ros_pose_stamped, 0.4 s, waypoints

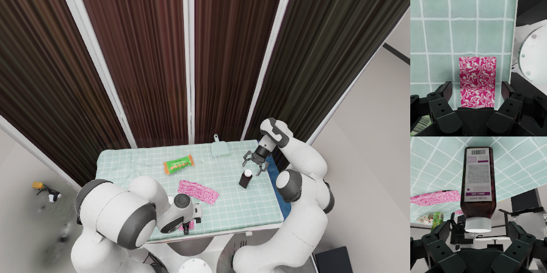R 531 -294 161, -63 51 -58, -63 -78 0, 85. L 265 66 21, 0 0 -100, -99 -16 0, 72. Camera -50 -20 1161, 64 0 -77, 2 -100 2
right_pose: {position: {x: 0.5308, y: -0.2937, z: 0.1615}, orientation: {x: -0.839, y: 0.295, z: 0.431, w: 0.153}}
right_gripper: {position: 0.0849}
left_pose: {position: {x: 0.2647, y: 0.0656, z: 0.0214}, orientation: {x: 0.761, y: -0.649, z: 0.000, w: 0.000}}
left_gripper: {position: 0.0722}

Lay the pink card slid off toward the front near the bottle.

right_pose: {position: {x: 0.5250, y: -0.2788, z: 0.1888}, orientation: {x: -0.854, y: 0.298, z: 0.402, w: 0.147}}
right_gripper: {position: 0.0847}
left_pose: {position: {x: 0.2649, y: 0.0666, z: 0.0615}, orientation: {x: 0.764, y: -0.645, z: -0.001, w: 0.000}}
left_gripper: {position: 0.0724}
